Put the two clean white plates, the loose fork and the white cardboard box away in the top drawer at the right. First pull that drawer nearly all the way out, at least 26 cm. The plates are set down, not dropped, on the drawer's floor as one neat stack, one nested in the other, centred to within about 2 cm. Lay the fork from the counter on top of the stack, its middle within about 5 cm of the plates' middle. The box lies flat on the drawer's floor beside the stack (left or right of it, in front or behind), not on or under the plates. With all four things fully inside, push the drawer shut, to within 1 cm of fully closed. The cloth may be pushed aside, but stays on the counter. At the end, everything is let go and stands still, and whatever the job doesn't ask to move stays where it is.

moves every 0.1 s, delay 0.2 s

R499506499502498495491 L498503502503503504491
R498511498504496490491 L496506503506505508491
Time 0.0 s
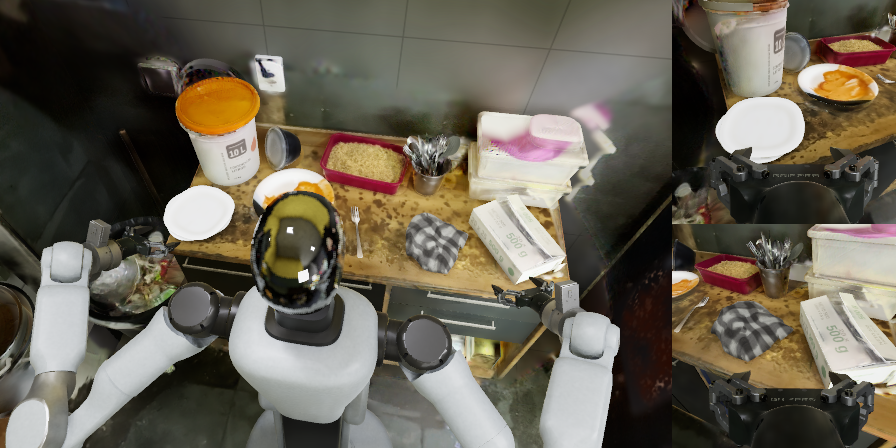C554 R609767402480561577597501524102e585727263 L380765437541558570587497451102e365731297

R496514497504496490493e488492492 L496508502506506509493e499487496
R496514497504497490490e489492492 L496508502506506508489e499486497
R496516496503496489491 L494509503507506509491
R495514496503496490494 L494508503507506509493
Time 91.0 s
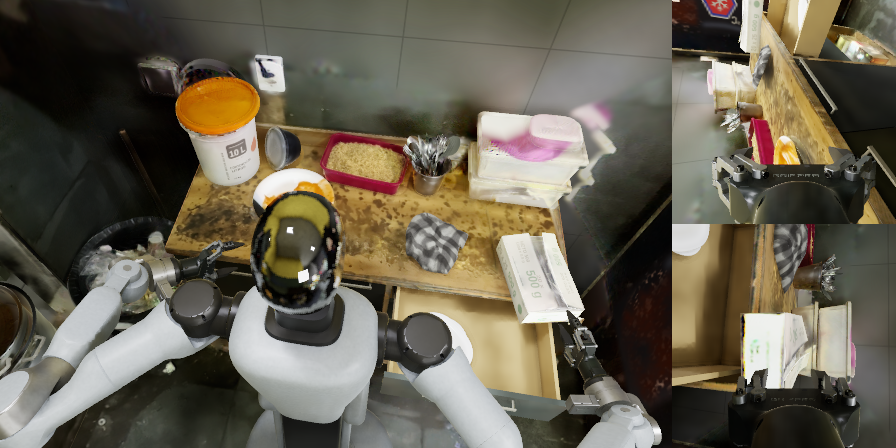C554 R645779382494521598497402520058e587716263 L434769422580537547469593480099e360711299

R500510498502500500540
R500511499503501501533e510499507
R501508499503501501514e512495509
R499510498501500501500
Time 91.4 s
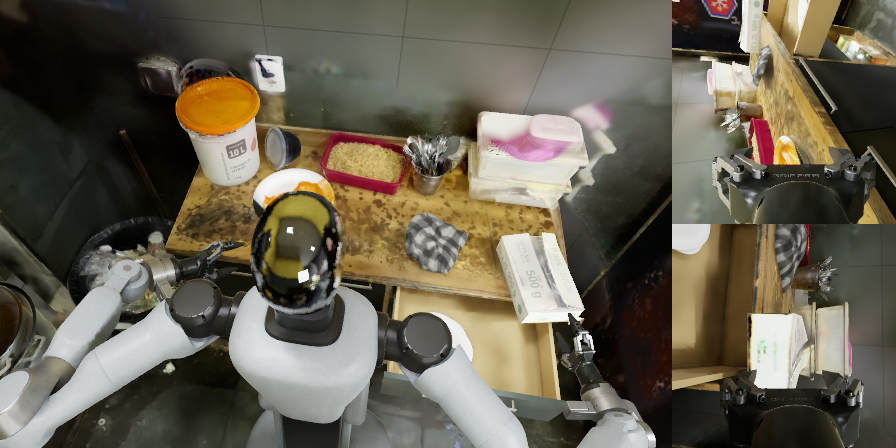C554 R645783381494517598497401516092e590715265 L434769422580537547469593480099e360711299

R500509498502500500500
R500507499
R500506500502500500500e510496508
R500505500e512494510
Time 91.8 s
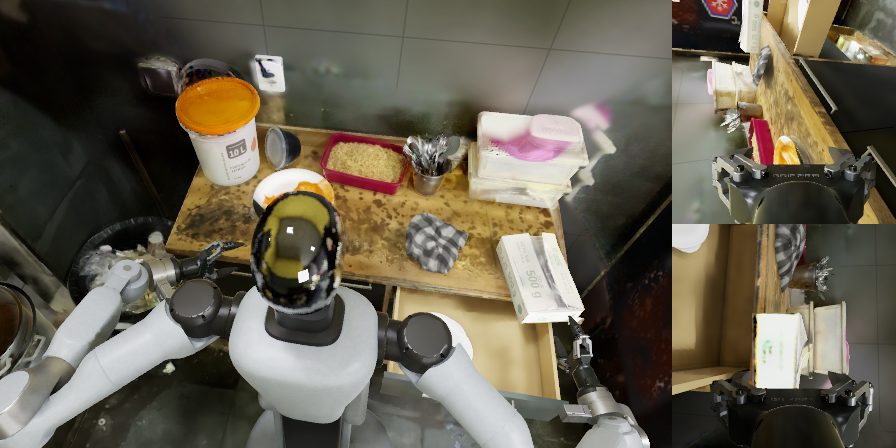C554 R645786381494513599498401513101e594715268 L434769422580537547469593480099e360711299

R498508499501499500500
R500507498
R501507499502500500500
R500505499e508499508
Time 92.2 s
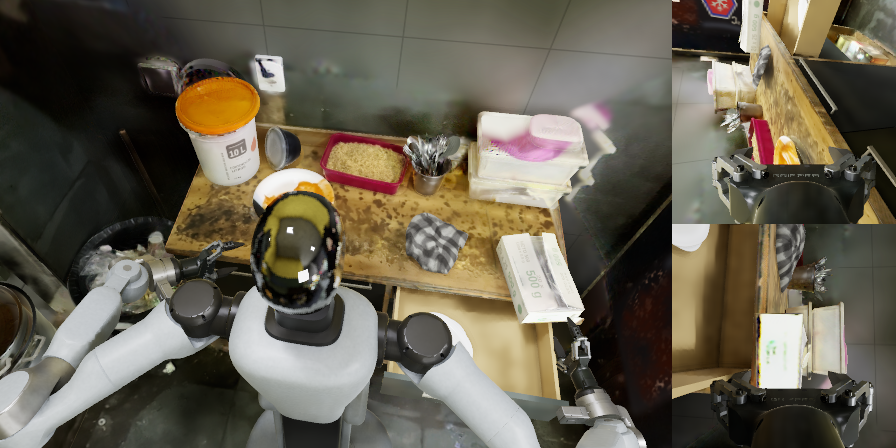C554 R645787381494511599498401511101e597715270 L434769422580537547469593480099e360711299

R500506499502501500500e509497509
R499507499
R499508498501500501500
R500504499
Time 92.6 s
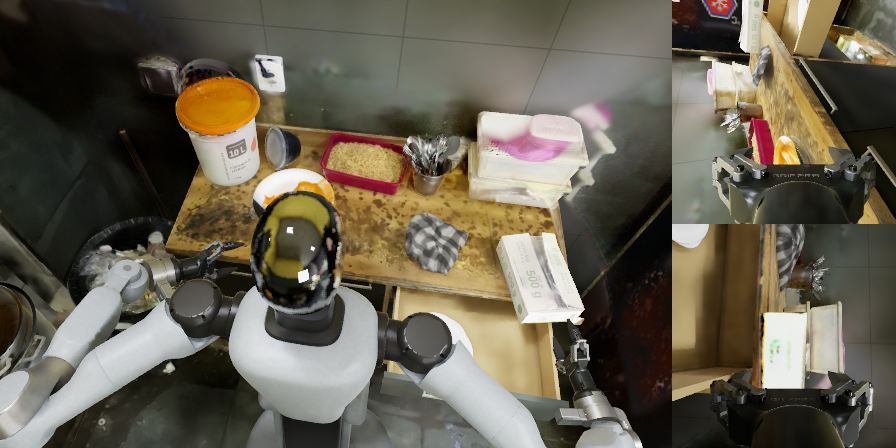C554 R645789381494508600498400508101e599716273 L434769422580537547469593480099e360711299

R499503500
Re504497504
Re504497504
hold
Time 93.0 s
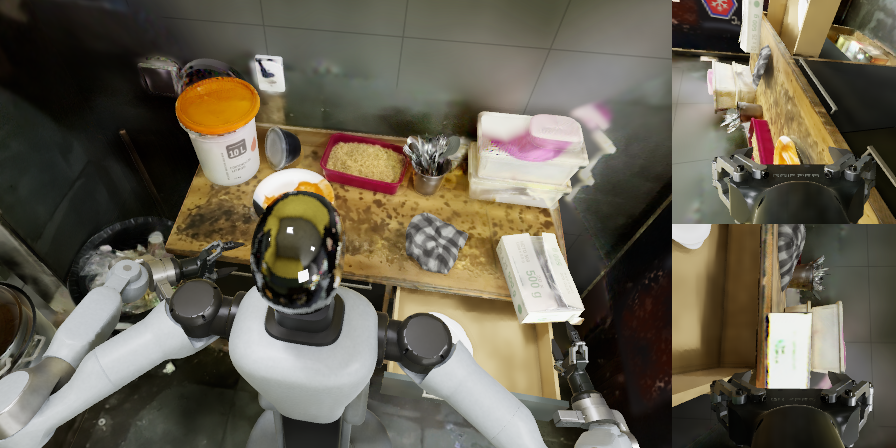C554 R645790381494506600499400506101e600717274 L434769422580537547469593480099e360711299

hold
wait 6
R500500506
R500501512501499500500
R499501516
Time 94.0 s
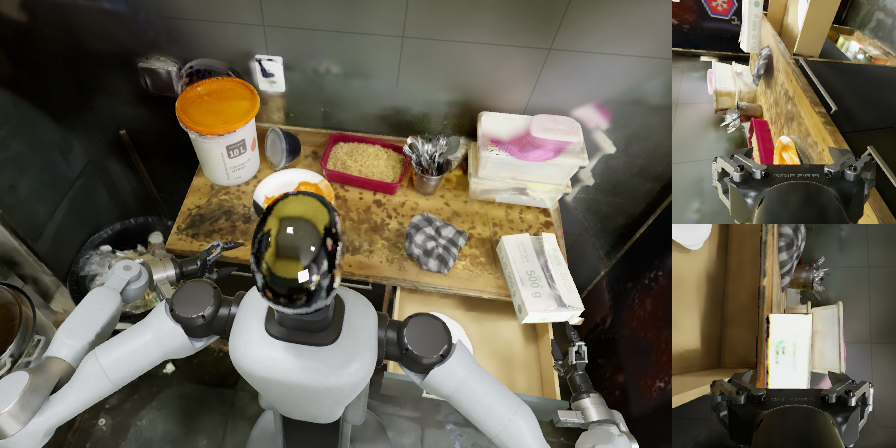C554 R645791381494507600499400507101e601716275 L434769422580537547469593480099e360711299

R501501516
R500501515e510497511
R499501511e510495510
R497502511
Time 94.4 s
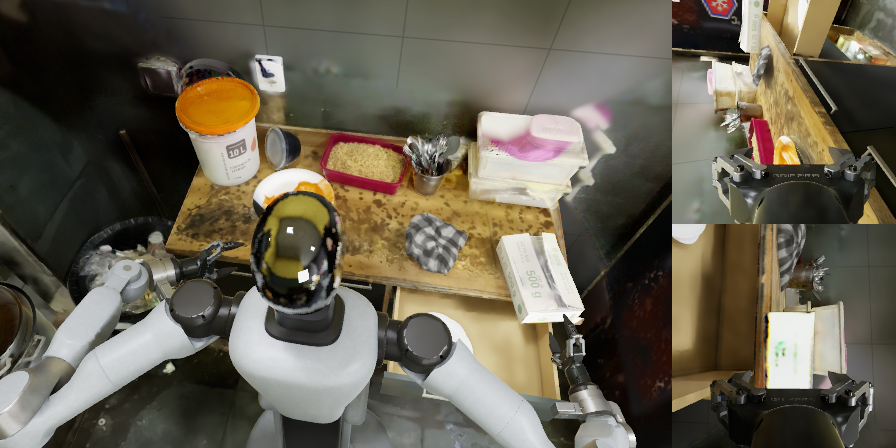C554 R645791387494506600499400506101e603717277 L434769422580537547469593480099e360711299

R499502512
R498501515
R498501516
R499501511
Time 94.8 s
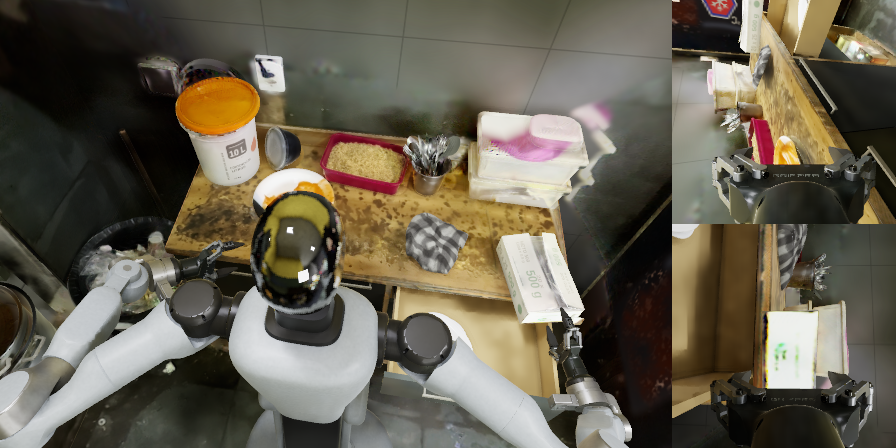C554 R645792392493506600499400506101e606716280 L434769422580537547469593480099e360711299

R499500511
R500501512
R498501514
R498501513
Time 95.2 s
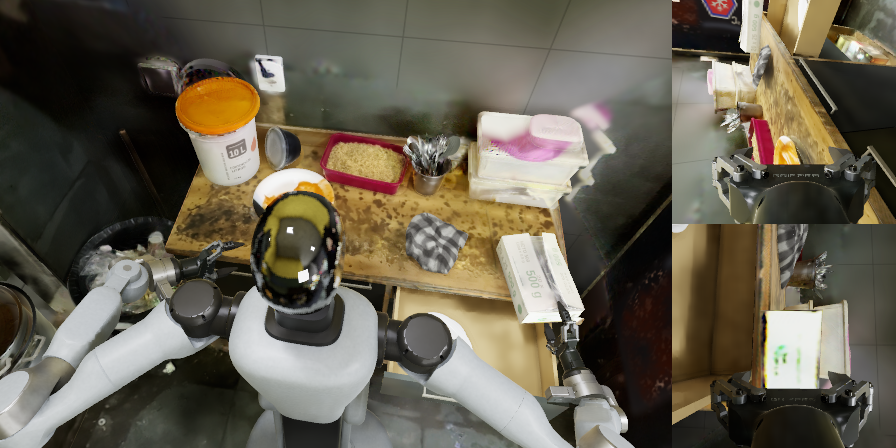C554 R644792396493506600499400506101e607717282 L434769422580537547469593480099e360711299

R499501511e507498509
R499500507e506497508
R499501503499499500460
R500500500500499500460
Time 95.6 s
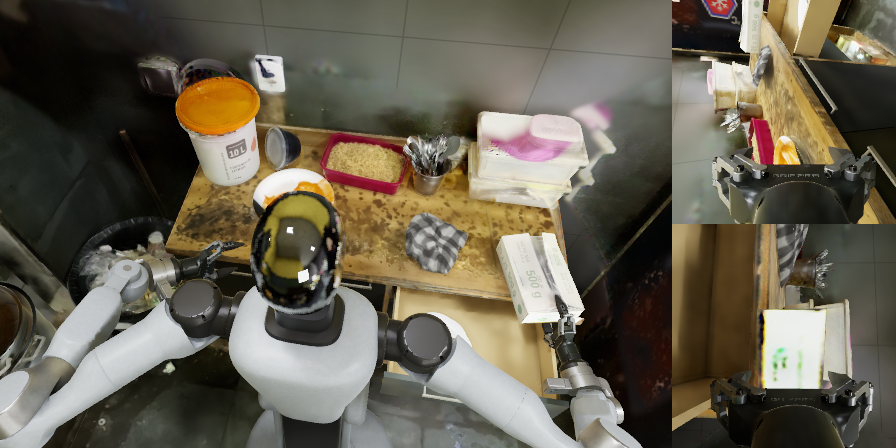C554 R644792401493506600499400506101e609717285 L434769422580537547469593480099e360711299

R501499500500499500460
R501500500500500500460
R501500500500500500460
R501501500500500499460
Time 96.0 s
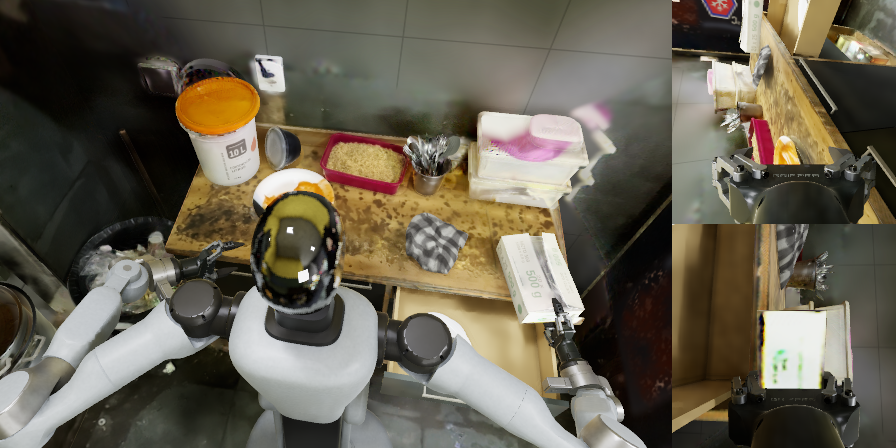C554 R644792401492506600499400506069e610717286 L434769422580537547469593480099e360711299

R500501500500500499460
R500496500
R500491499
R499487496
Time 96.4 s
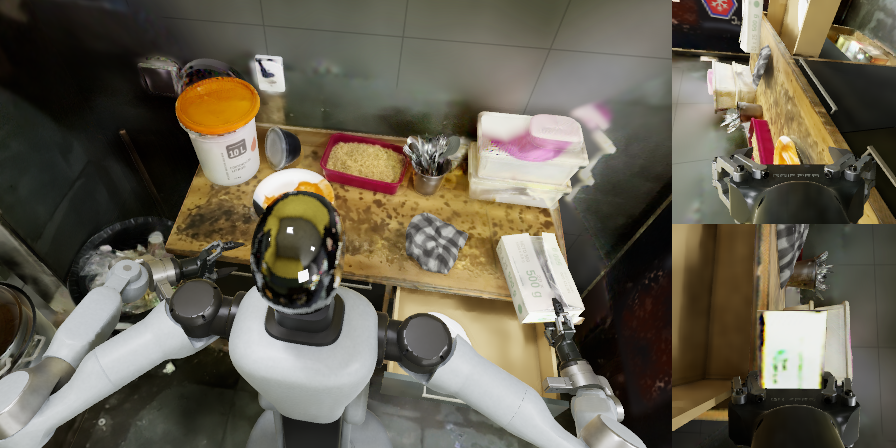C554 R644792401492506600498400506069e610717285 L434769422580537547469593480099e360711299

R499485494
R499485493500500501460
R499483494501500501460e487499484
R499484498502500500460e489503487
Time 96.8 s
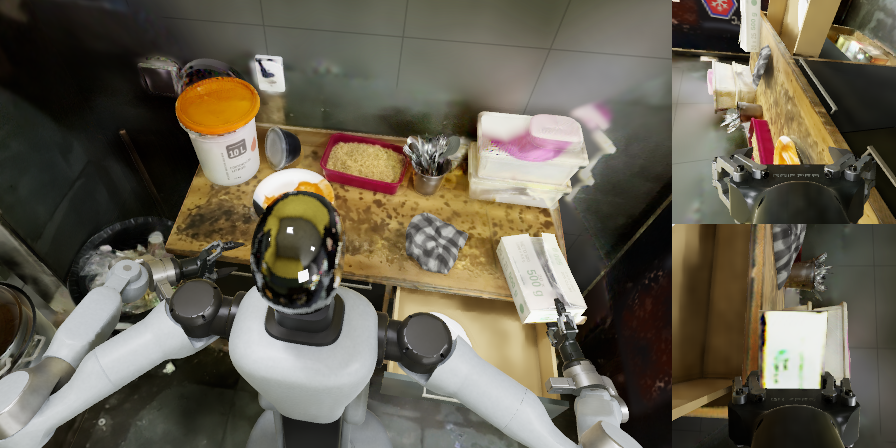C554 R644789399492508599498400507066e607715282 L434769422580537547469593480099e360711299

R500488501
R500491503
R500493503
R500493503
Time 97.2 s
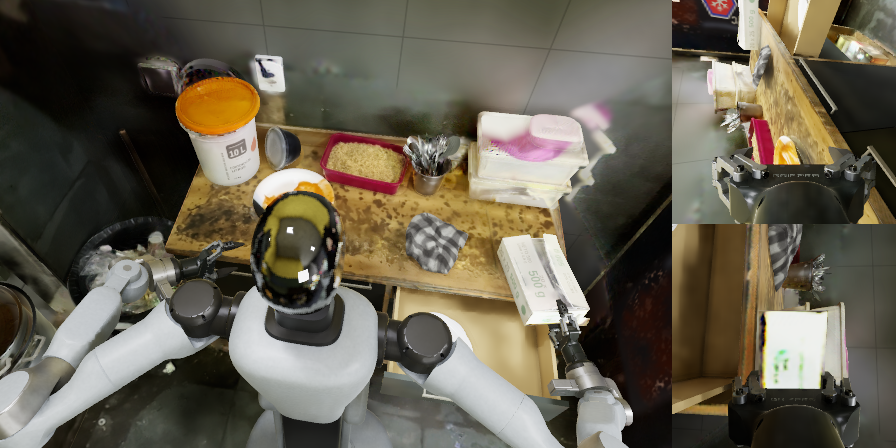C554 R643786397492508599498400508066e604715278 L434769422580537547469593480099e360711299

R500493503
R500494502
R501496501
R500498501
hold
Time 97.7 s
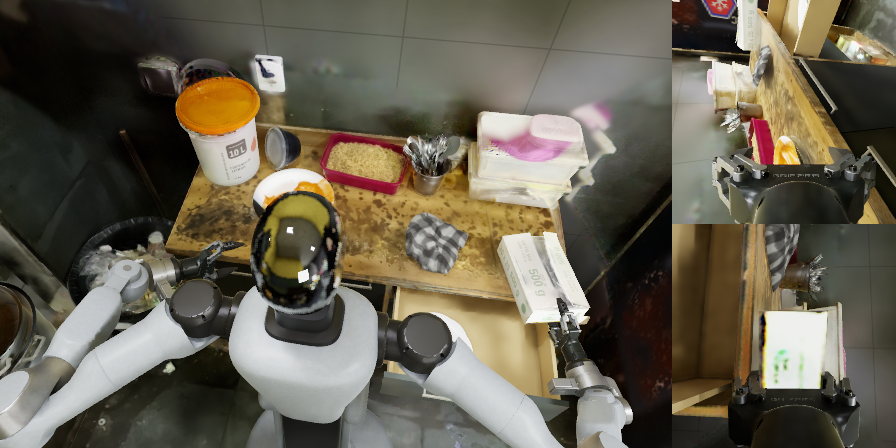C554 R643785398492507599498400507066e604715278 L434769422580537547469593480099e360711299

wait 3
R498499495500501500490
R495498489499502500490
R493499485498502500490
R493501485497502500490
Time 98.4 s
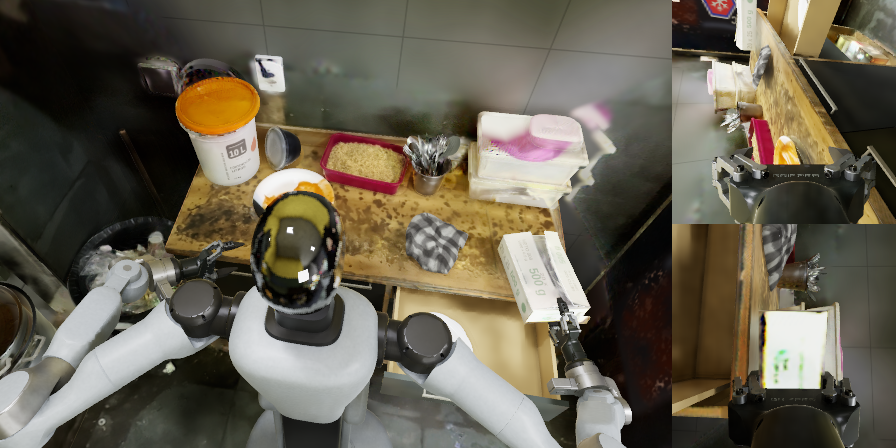C554 R643784397493506600498400506066e603714277 L434769422580537547469593480099e360711299

R492500487497502500490e482501483
R492500486e480503482
R493498488499501500490
R494499489499502500490
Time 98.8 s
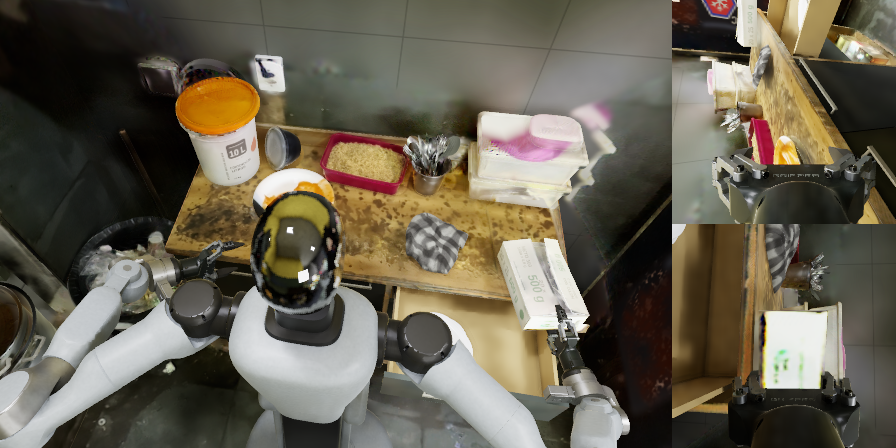C554 R640784391496509599499400509066e597712270 L434769422580537547469593480099e360711299

R493500487498502500490
R492501486497502500490
R492500486497502500490e480501485
R492500486e478503485
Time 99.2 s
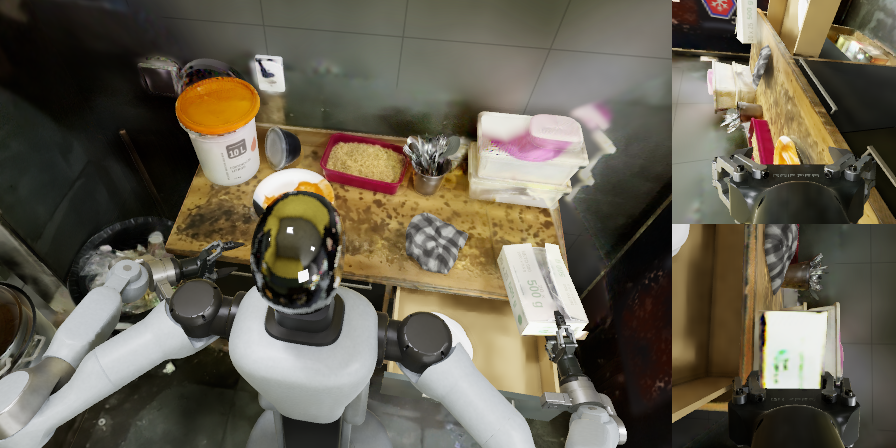C554 R638783387499510599499401510066e592712266 L434769422580537547469593480099e360711299

R493498486499502500490
R494499489
R493500488498502500490
R493500486497502501490e480498489
